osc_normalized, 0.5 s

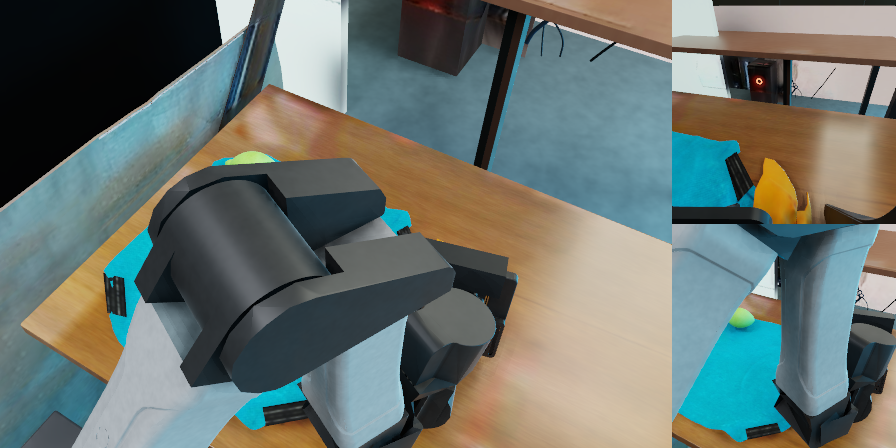R 442 -55 8, 92 34 -22, 34 -94 -1, 74. Camera 52 -203 610, 50 38 -77, 60 -80 0

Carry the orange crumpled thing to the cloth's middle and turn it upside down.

[0.010, 0.006, -0.008, -0.002, -0.001, 0.009, -0.55]
